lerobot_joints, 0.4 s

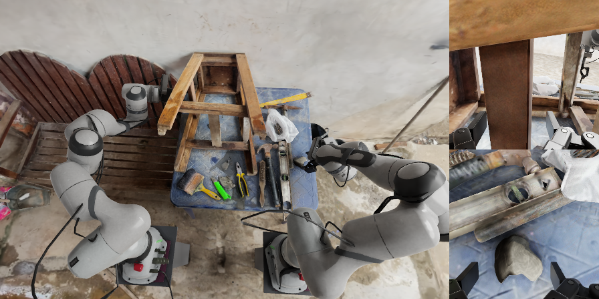R joints 106 -50 -142 -134 -15 166 -98, 456 -439 33, 18 42 -89, 92 -38 1, 88. L joints -136 -85 122 -72 -19 118 109, 725 161 188, 6 -98 -19, -99 -9 13, 75. Camera -21 -47 1244, 40 3 -92, 5 -100 -1
{"right_j1.pos": 106.1, "right_j2.pos": -50.4, "right_j3.pos": -141.6, "right_j4.pos": -133.7, "right_j5.pos": -15.0, "right_j6.pos": 166.0, "right_j7.pos": -97.7, "right_grip.pos": 100, "left_j1.pos": -135.9, "left_j2.pos": -85.5, "left_j3.pos": 122.4, "left_j4.pos": -72.1, "left_j5.pos": -18.6, "left_j6.pos": 118.5, "left_j7.pos": 108.7, "left_grip.pos": 85}

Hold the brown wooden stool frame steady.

{"right_j1.pos": 108.6, "right_j2.pos": -52.9, "right_j3.pos": -143.4, "right_j4.pos": -132.2, "right_j5.pos": -15.0, "right_j6.pos": 167.7, "right_j7.pos": -96.8, "right_grip.pos": 100, "left_j1.pos": -136.2, "left_j2.pos": -84.5, "left_j3.pos": 122.9, "left_j4.pos": -72.6, "left_j5.pos": -19.1, "left_j6.pos": 120.1, "left_j7.pos": 108.6, "left_grip.pos": 40}
